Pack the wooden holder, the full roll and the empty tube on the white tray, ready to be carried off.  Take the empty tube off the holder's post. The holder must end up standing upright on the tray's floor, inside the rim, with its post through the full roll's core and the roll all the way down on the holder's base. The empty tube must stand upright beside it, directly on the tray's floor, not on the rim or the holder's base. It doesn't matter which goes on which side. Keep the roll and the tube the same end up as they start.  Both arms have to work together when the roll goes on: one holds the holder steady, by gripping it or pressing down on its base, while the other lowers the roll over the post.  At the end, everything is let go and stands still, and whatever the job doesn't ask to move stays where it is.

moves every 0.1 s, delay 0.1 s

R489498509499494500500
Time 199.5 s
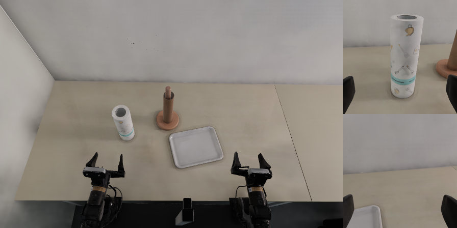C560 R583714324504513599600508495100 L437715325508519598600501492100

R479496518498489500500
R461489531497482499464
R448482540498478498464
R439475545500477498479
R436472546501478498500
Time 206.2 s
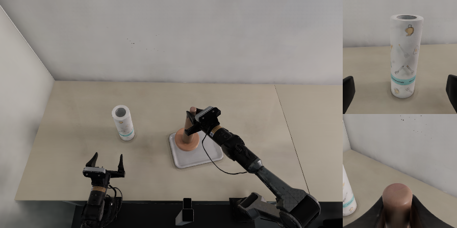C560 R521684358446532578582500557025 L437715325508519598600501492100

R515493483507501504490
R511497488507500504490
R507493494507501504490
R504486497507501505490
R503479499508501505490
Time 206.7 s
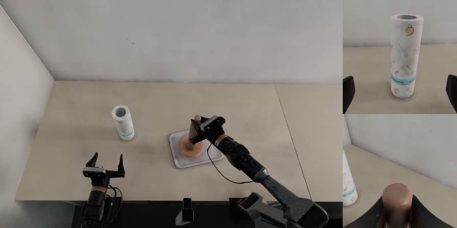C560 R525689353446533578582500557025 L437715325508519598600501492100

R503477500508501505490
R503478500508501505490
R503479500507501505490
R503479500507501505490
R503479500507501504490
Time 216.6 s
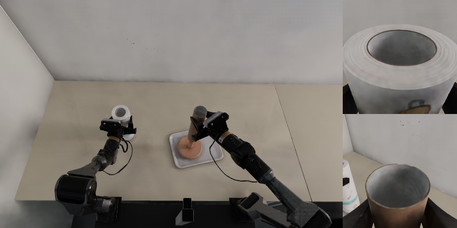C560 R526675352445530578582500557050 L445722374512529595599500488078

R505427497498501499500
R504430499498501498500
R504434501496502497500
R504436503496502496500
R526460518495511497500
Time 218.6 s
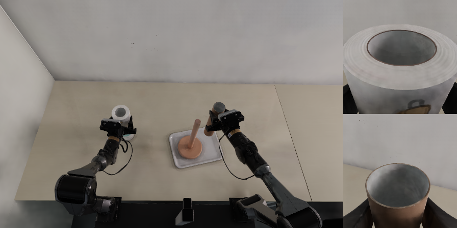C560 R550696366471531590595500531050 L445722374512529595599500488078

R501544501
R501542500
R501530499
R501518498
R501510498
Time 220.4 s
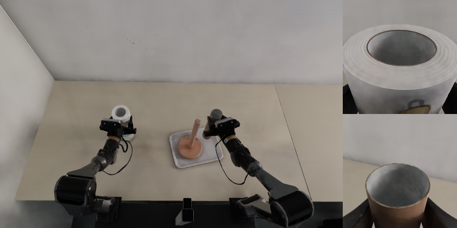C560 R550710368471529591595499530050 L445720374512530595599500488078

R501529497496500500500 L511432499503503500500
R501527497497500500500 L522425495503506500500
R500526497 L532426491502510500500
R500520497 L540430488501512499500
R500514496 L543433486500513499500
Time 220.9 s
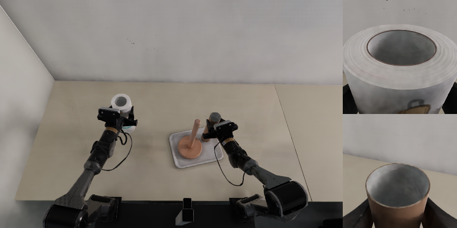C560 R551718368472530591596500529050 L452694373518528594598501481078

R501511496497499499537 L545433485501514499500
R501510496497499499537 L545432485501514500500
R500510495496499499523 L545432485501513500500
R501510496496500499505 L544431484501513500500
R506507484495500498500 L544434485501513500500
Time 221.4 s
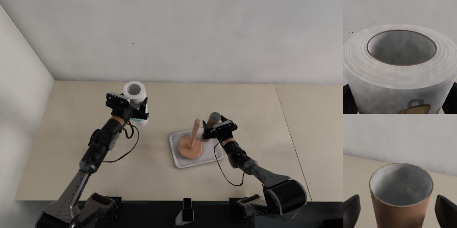C560 R550718368471530591595500530085 L470666368536527589593500462078

R510502472494500497500 L544438486500514500500
R511503457491499496494 L546439486499514500500
R511507449488497495494 L547439486499514500500
R499528452486493494489 L553445483499515500500
R486546457484490494489 L558451481499517500500
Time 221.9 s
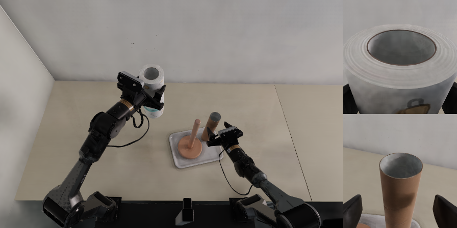C560 R553716356471536589595499531079 L489639364552526581584500446078

R475561458483486492489 L567469479499518501500
R471566458483484492489 L572484477499519501500
R474564462485485492489 L569496478499518501500
R478557466487486493489 L562501481500515501500
R482550480491490494489 L548501484500512500500
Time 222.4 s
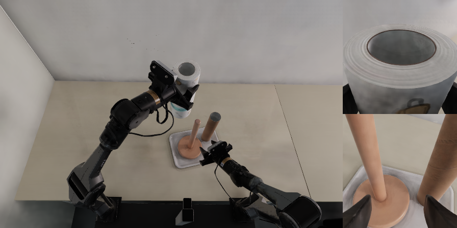C560 R543736340459555573587499550057 L516628357570527566569500428078

R484548491494493496489 L537499485501509499500
R487543501496496497489 L526503488501507499500
R490539506498498499489 L521506489501506499500
R495526504498499499489 L514504493501504499500
R496512502499499500489 L509500494501503498500
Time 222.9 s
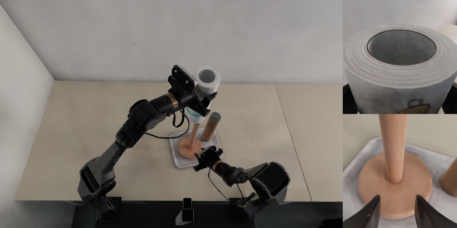C560 R537753339457562566583498556036 L529632353575529559562500421078

R498505499499499500489 L505497495501502498500
R500505497498499500489 L505496495501502498500
R500505496498499500489 L504495494501502498500
R500505496498499500489 L504495494501502498500
R501506496498499499491 L504495495501502498500
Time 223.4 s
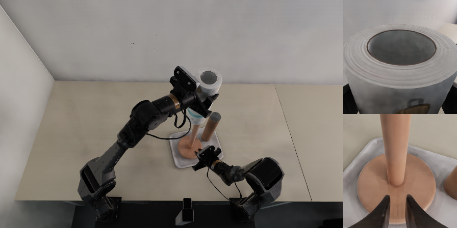C560 R536754340455561566582499557015 L530633353576529559561500421078

R501506496498499499493 L503495495502502498500
R501506496498500499495 L503495495502502498500
R501506496498500499495 L503495495501502498500
R502506496 L503494494501502498500
R502506496 L502493494501502498500
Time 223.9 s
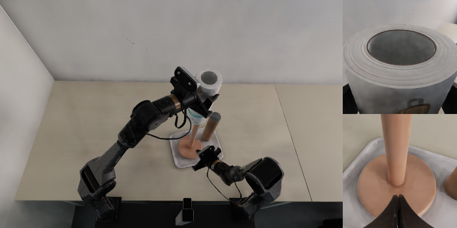C560 R535754340455560566582499557000 L530633353576529559561500421078

R502506496 L502493494501502498500
R501514497498500499504 L502493494501502498500
R500522497 L502493494501502498500
R501525497 L502493494501502498500
R502525496 L502494495
R505522492497501498500 L502499493
R508520488494501497500 L502503492500501498500
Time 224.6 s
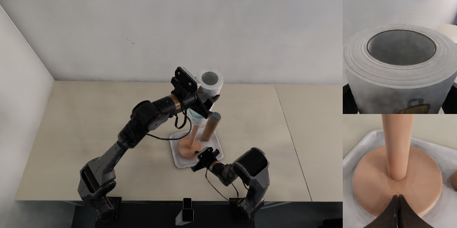C560 R535761341455561566582499557000 L531633352577528558560500420077

R508515489494500497500 L502507492
R508513489495500497500 L500508494500501498500
R507513489495500497500 L499513496
R507513489495500497500 L498518498
R507512489495500497500 L498521499
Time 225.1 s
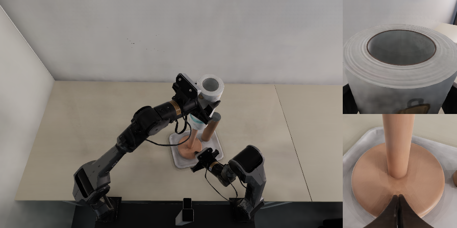C560 R535762341455560566582498557000 L532637349578528556558499419077

R507512489494500497500 L499523500
R507512489494500497500 L499523501
R508513489494500497500 L498523501
R508513488494500497500 L498535502
R507513488494500497500 L498547503
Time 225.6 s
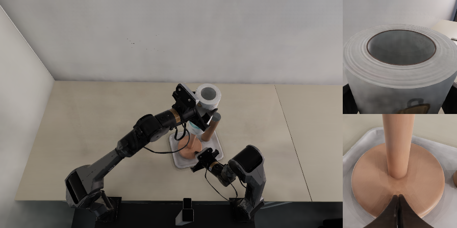C560 R535762341455560566582498557000 L532649349578529555558499419077

R507513488494500497500 L499561505
R507513489494500497500 L499569506501498498500
R507513489494500497500 L499571506501498498500
R507513488494500497500 L498570506501498497500
R508513488494500496500 L499568506501498498500
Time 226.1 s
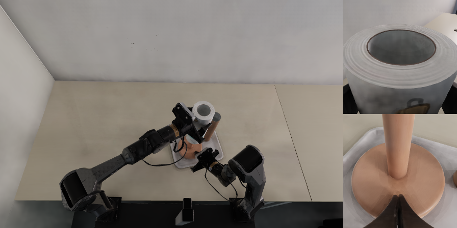C560 R535762341455560566582499557000 L532677350578529556558499419077

R508513488494500496500 L500571507
R507513488494500497500 L499563507
R508513488494500497500 L499552506
R508513488494500496500 L498540504
R507513489494500497500 L498534503
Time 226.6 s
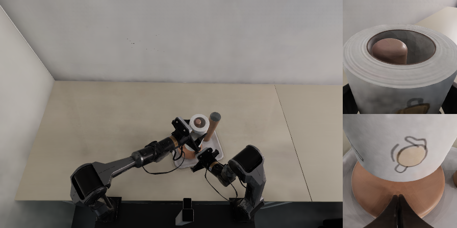C560 R535762341455560566582499557000 L533703351577528557559498420077

R507513489494500497500 L498531502
R508513489494500496500 L497529502
R508513488494500496500 L497527501500500501500
R508513488494500496500 L497526500498500502500
R508513488494500496500 L497518499498500503523
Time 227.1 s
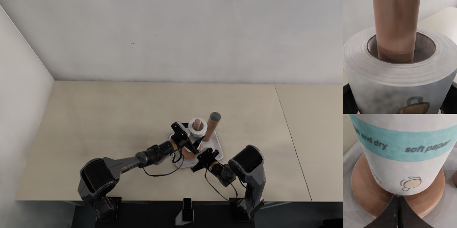C560 R535762341455560566582499557000 L532712352577526558560499420077

R508513488494500497500 L498512497497500503523
R508513488494500497500 L498510497497500503513
R507513488494500497500 L498510497498501503500
R508505488495500497500 L490507491498501503500
R508498487497500498500 L483505486498500503500
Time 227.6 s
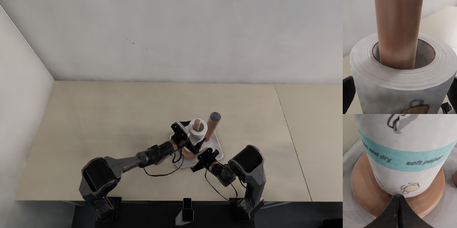C560 R535762341455560566582499557000 L532714353577526558560499420099

R509492487497500499500 L476503481498500503500
R509488487 L473502478498501503500
R512487482495500497500 L467500474498501503500
R515487478493500496500 L461499470498501504500
R519488474491500494500 L463500471499501504500
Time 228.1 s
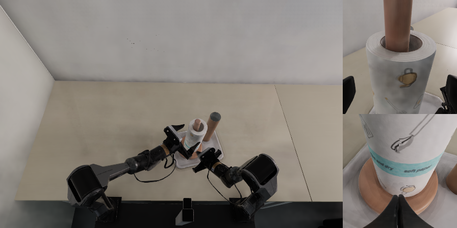C560 R536755338455560566582499557000 L523710345577526558560499420099

R520490472490500493500 L466502475499500504500
R516498477492500494500 L478506484499500504500
R512506483493500495500 L488509491498500504500
R508509489495500497500 L494511495497500504500
R507508492496500498500 L495512496497500503500
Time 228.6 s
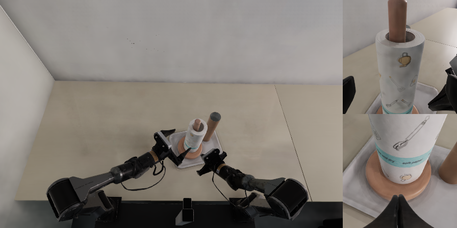C560 R540749333458566562582499557000 L514706339577525558560500420099

R506507492497500498500 L496511496498501503500
R505507492497500498500 L496511496498501503500
R506508492497500498500 L496510496498500503500
R506508492497500498500 L496510497498500503500
R506508493497500498500 L496510497498500503500
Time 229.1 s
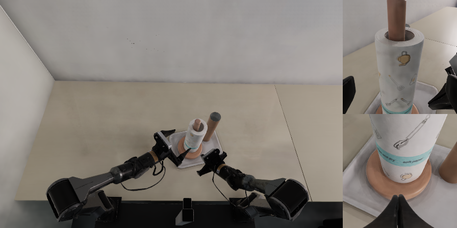C560 R540749332457566562582499557000 L514706338577526558560500420099

R505507493497500498500 L496511497498500503500
R505507493497500498500 L496511497498500503500
R505507493497500498500 L496511497498500503500
R505507493497500498500 L496511497498500503500
R505507493497500498500 L496511496497500503500
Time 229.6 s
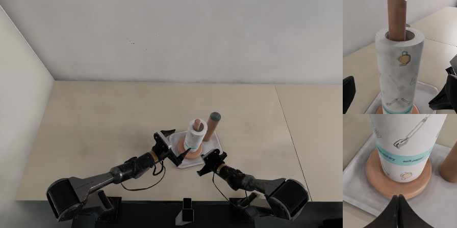C560 R540749332458566562582499557000 L514706338577526558560501420099

R505507493497500498500 L496511496497500502500
R505507493497500498500 L496511496498500503500
R505507493497500498500 L496510496498500503500
R504506494 L496510497498500503500
R503504495 L496510497498501502500
R502502498 L496510496498501502500
R501501499 L496510497498500503500
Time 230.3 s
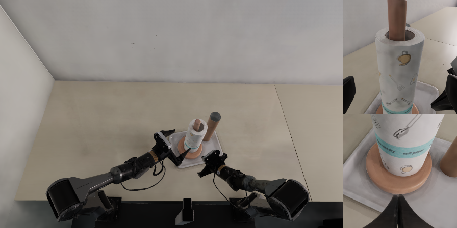C560 R542750331459568560582499557000 L514707338577526558560500420099

L496510497498500503500
L495510498498500503500
L496510498498500502500
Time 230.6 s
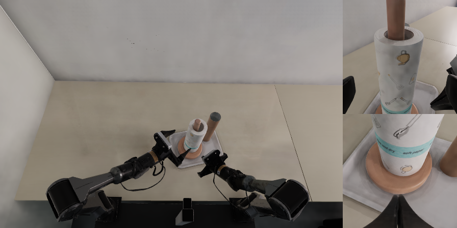C560 R542751331459568560582499557000 L514707338577526558560500420099

done
